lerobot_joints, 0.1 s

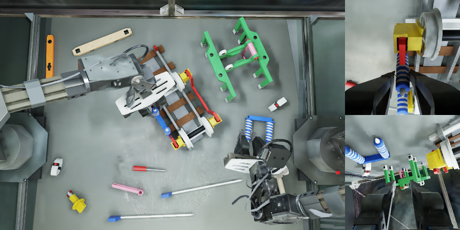R joints 30 8 42 130 -85 -19, 41 -210 95, 87 1 -49, 11 97 21, 25. L joints 22 17 6 -16 64 -94, 103 43 88, -21 -14 -97, 53 -85 1, 16. Camera -4 0 845, 13 -1 -99, 1 -100 1
{"right_j1.pos": 29.7, "right_j2.pos": 7.9, "right_j3.pos": 42.3, "right_j4.pos": 130.3, "right_j5.pos": -84.9, "right_j6.pos": -19.0, "right_grip.pos": 37, "left_j1.pos": 22.4, "left_j2.pos": 17.3, "left_j3.pos": 6.4, "left_j4.pos": -16.3, "left_j5.pos": 63.6, "left_j6.pos": -94.3, "left_grip.pos": 24}

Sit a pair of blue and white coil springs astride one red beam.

{"right_j1.pos": 30.4, "right_j2.pos": 8.3, "right_j3.pos": 43.5, "right_j4.pos": 131.5, "right_j5.pos": -85.8, "right_j6.pos": -19.1, "right_grip.pos": 38, "left_j1.pos": 22.4, "left_j2.pos": 17.3, "left_j3.pos": 6.4, "left_j4.pos": -16.3, "left_j5.pos": 63.6, "left_j6.pos": -94.3, "left_grip.pos": 0}
